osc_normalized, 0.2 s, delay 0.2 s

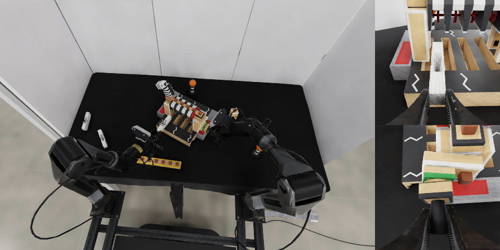R 271 -136 127, 33 55 -77, 85 -52 -1, 17. L 279 109 85, 81 -48 -34, -51 -86 0, 15. Camera -158 -24 922, 50 0 -87, 3 -100 2

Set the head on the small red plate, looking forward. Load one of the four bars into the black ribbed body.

[0.000, 0.000, 0.000, 0.000, 0.000, 0.000, 1.00, 0.103, -0.052, -0.005, -0.015, 0.002, -0.009, 1.00]
